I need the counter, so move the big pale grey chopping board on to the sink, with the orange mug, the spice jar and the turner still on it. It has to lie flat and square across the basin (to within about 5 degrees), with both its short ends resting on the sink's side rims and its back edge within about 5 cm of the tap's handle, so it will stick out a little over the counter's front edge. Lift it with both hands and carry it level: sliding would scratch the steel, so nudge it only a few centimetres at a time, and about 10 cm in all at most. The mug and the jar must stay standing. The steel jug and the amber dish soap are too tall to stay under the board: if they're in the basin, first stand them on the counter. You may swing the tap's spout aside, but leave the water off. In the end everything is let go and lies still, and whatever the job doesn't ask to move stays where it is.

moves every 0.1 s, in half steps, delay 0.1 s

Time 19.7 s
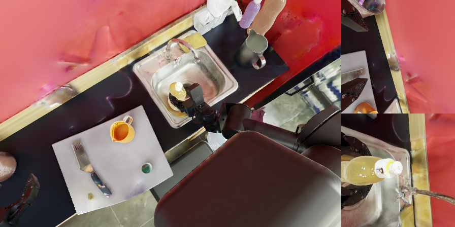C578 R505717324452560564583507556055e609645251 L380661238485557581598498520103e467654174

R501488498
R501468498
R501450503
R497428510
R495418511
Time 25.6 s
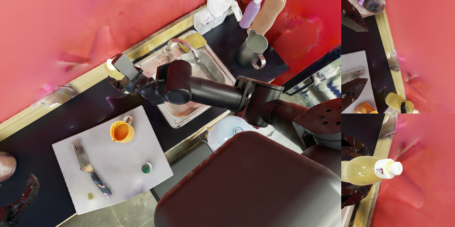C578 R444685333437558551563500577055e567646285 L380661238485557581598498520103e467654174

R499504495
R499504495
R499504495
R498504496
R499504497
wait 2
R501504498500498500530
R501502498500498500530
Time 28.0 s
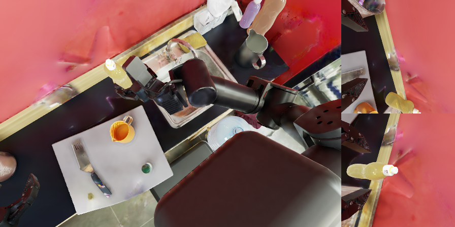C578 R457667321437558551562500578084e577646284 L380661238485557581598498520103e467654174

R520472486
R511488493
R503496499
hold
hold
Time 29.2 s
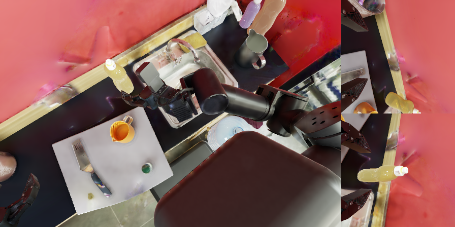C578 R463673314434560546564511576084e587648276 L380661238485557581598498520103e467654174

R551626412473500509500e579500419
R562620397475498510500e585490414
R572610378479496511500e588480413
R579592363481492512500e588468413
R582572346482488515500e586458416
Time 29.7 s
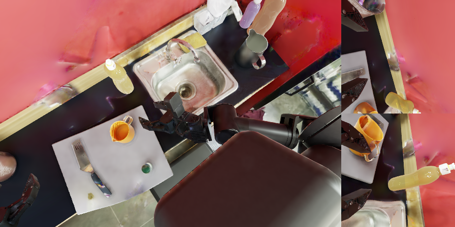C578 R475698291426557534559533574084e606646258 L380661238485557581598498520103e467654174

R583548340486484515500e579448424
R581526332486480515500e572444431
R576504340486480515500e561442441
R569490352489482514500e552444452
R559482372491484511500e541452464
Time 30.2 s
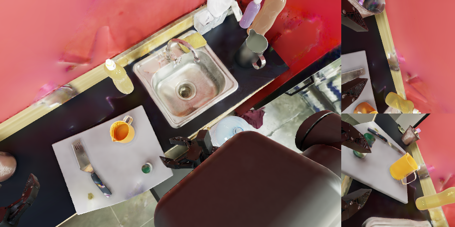C578 R492703254413546516540549578084e624634241 L380661238485557581598498520103e467654174

R544482400492488509500e530462474
R528486442494492506500e518476485
R513498475e509490494
R505500496
hold
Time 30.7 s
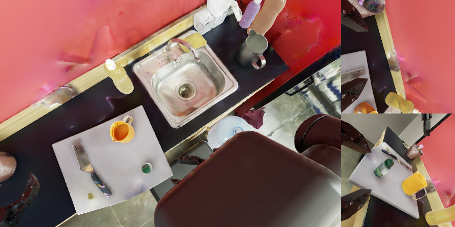C578 R500700237409542507531554578084e629627236 L380661238485557581598498520103e467654173

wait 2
L502504501e500500496
L512514503497506501500e502498485
L526528504496514500500e504496470
L539544505494522499500e506492455
L552560503492526498500e508486441
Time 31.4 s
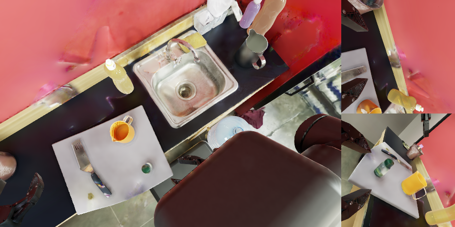C578 R500700237409541507531554578084e630627236 L384664239490558581599498513103e468654169

L568570499491530495500e510480429
L584578493494532491500e511474420
L597582486497532486500e512466414
L611582476497530482500e513456410
L618578464499528478500e510448406
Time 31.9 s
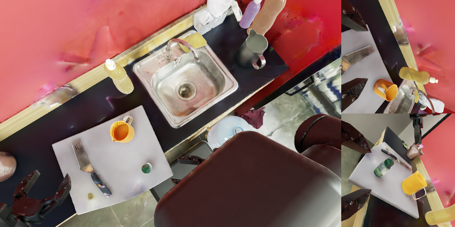C578 R500700237409541507531554578084e630627236 L403679240516558580599492486103e471647152

L622570453502524473500e509438407
L621562440504516470500e507432411
L616552432505508468500e506426417
L605544423502500466500e503420422
L589534419500492465500e495418431
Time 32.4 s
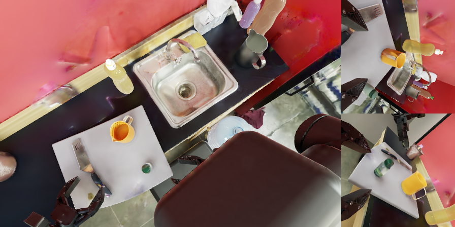C578 R500700237409541507531554578084e630627236 L431691230539544581592472471103e472632131

L572528415499486467500e491418441
L554526411495482469500e489420449
L538524411492478471500e485424458
L525524412488476477500e486430466
L517524414486476480500e486438473
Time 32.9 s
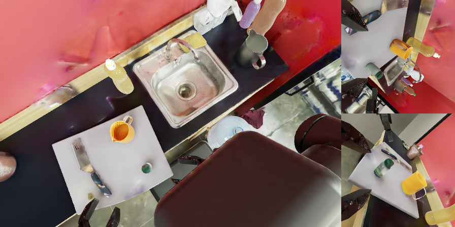C578 R500700237409541507531554578084e630627236 L443695212535533588585449486103e470614118

L510522422487478483500e486446480
L506520433488482488500e487458487
L503516448491488492500e489470491
L504510467493494496500e493482496
L502506485e497490498
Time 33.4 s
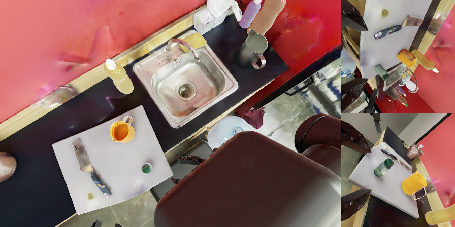C578 R500700237409541507531554578084e630627236 L444699197524537590580440504103e467603114

L500502496
hold
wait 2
R499500495497498501500 L501504498502500497488
R497500489495498504500 L503506499504500493488
R495502481490494508491 L503512502508504486479
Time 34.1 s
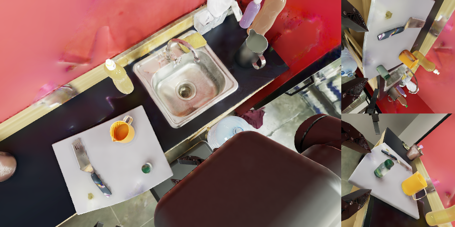C578 R500700236409541506530555578084e629627236 L444700195524537590579438505099e466603114

R496506472486492512491 L505518503511506481484
R495506481490494508493 L500516504508504486490
R495506481490494508492 L499516506508504486484
R494504475487492511494 L502518504511506481487
R494508471486492512500 L501522505512506479490
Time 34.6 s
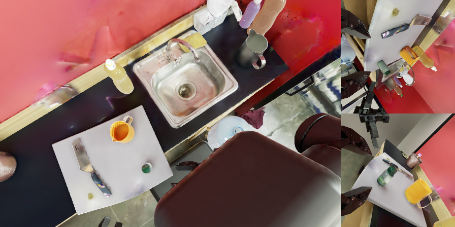C578 R499700230405532496519566573074e628629236 L446703194532526591569427496074e464612118

R494506482491496506500 L497514510507504488500
R494510482491496506495 L497514510507502488491
R495510478488494509500 L504516505510504483491
R495516474487492511500 L504522505511504481493
R494512482491494506500 L499514509509502489500
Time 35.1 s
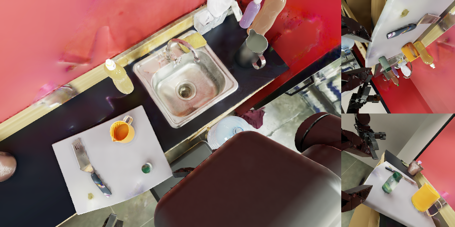C578 R498702224403523487509574566067e625632235 L448708194539513591556418487061e461623125

R493516484492496505500 L500516512507502492500
R494516480490496508500 L506520509508504491500
R495520478490494508500 L507524511507502488500
R494520482491494506500 L503522514506502490500
R493520484491496506494 L506522518504502493500
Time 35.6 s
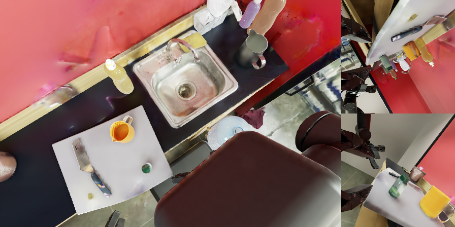C578 R497705219403515481500580560066e620636234 L449712195543504590548414481059e460633134

R491522480490496508494 L506522520
R492524479490494508495 L509522520504500498500
R490520485491496506500 L507518516
R487520490494496506500 L503514525502500497500
R483520490494496506500 L500510531
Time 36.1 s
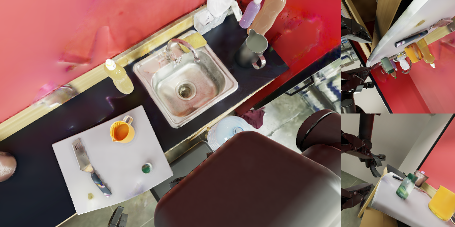C578 R496710215403506476492584553061e613641232 L451718198543501590545413479059e460640142

R481522493495496504500 L499510532
R484518492496498502500 L499508525
R483516497 L497504524e486504512
R482514499497500501500 L497502524e485500510
R482512503 L498500522
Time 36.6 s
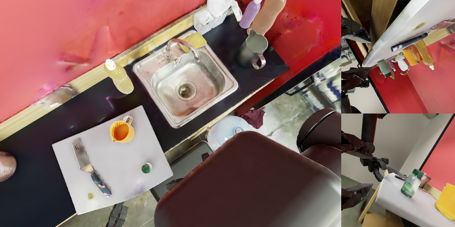C578 R493714213404503474489586550061e606645231 L450720204543500590545413479059e459642145

R482510503499498502500 L495498523
R485510502 L495498520
R486510501 L495498520
R488508500 L497498517
R488506500e483510516 L496498514
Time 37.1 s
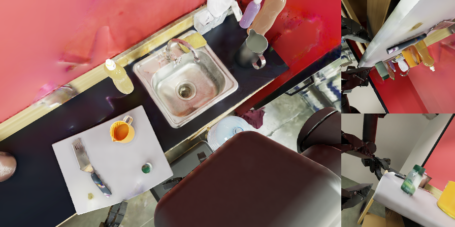C578 R490717213404502473488586550061e601647231 L449720208543501590545413479059e457642146

R488506500499500502500e484510518 L496498514
R492508498 L498498515
R491508499 L498498515
R488504500 L497498512
R490504501 L497498512
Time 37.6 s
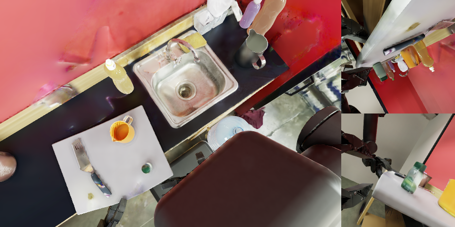C578 R488718213404501473487586549061e598649233 L449720211543500590545413479059e457642146

R490504501 L497498512
R490506501 L496498514
R490506501499500502500 L496498514e487500506
R492504502e488508516 L498498511
R492504502e490506517 L502498508
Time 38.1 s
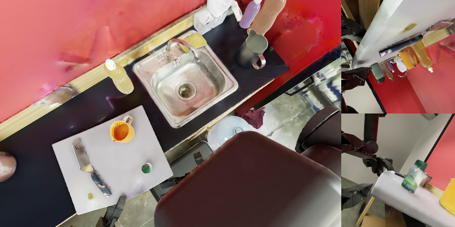C578 R486719214404500473487586549061e596650233 L448720213543500590544413479059e456642147

R493506496 L498498511
R491506499 L497498512
R490504501 L497498512
R495502501 L499498509
L500498504
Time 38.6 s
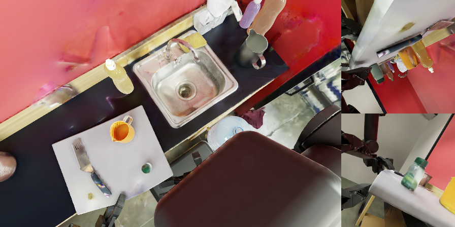C578 R485720214404501473487586549061e594651235 L447720215543500590545413479059e455642147

hold
hold
L501498503503500499460
L501498503502500501460
L502500501500500500460
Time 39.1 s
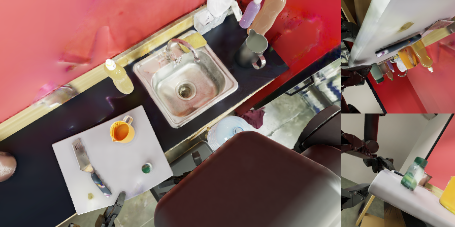C578 R484721214404501473487586549061e593651235 L447719215543499590544413478044e455642148

L500502500499500502463
L500502500500500500463
L499502502500500500463
L502502501
L503502502500498500490
L508502502500496500490
L512502503499494502490
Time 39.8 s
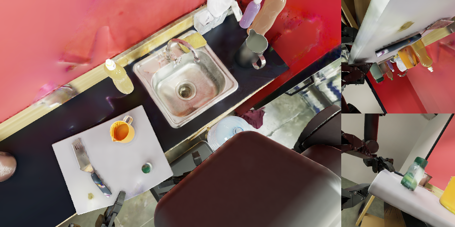C578 R484721214404500473487586549061e593651235 L448719215543499590544413478037e455642147

L514502504499494502490
L513502501500494500490
L513502501500494500490
L513502501500494500490
L513502501500494500490
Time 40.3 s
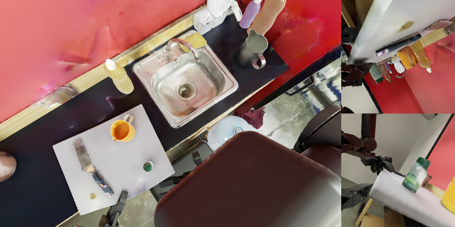C578 R484721214404500473487586549061e593651235 L450719216538500592545413481037e458641145

L512502500
L512502500500496500490
L513502501500494500490
L516502500
L513502498500496500490
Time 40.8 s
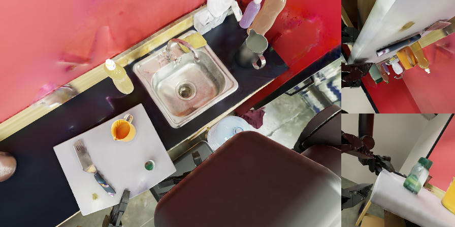C578 R484721214404500473487586549061e593651235 L452719217535500594546413483037e460641143

L510502499
L510502499500496500490
L509502501
L507502500
L504502498
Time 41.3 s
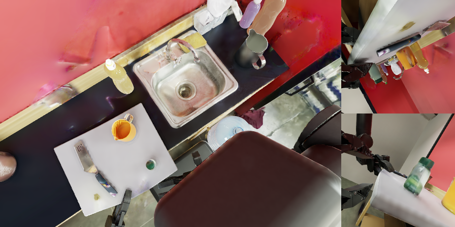C578 R484721214404500473487586549061e593651235 L453719217532499595547413484037e463640142

L504502498
L503502499
L503502499
L503502499
L503502499
L507502500
L509502501
L515502502500496500490
L520502505500494500490
L518502504
L513502501
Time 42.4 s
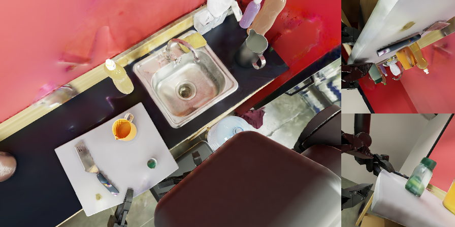C578 R484721214404500473487586549061e593651235 L455719218530499596547413485037e464640141

Re500502512 L510502499500498500523
Re500502512 L507502500500498500523
R502502497 L507502500500500500521
L503498499500500500509
hold
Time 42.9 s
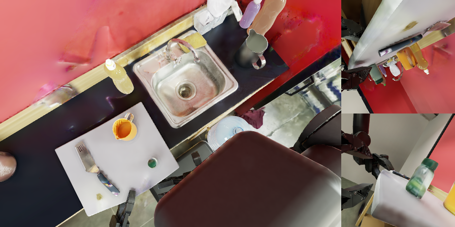C578 R484720214404500473486586549061e593651236 L456720218529500596547413486058e466640141

hold
hold
hold
R497500505500502500500 L494500494500502500500
R494500510500504500500 L490500489
